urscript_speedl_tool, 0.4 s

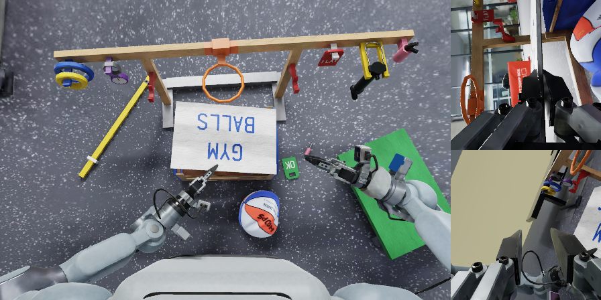R 210 771 165, -94 -9 34, 7 90 42, 30. L -37 976 180, 67 10 74, -12 99 -3, 5. Camera 1213, -1 97 24, 100 1 0

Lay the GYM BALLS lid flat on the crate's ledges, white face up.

speedl(in_tool([0.000, 0.000, 0.000, 0.00, 0.00, 0.00]), a=5) # right
rq_move(179) # right
speedl(in_tool([-0.016, 0.011, 0.016, -0.07, -0.14, -0.07]), a=5) # left
rq_move(255) # left
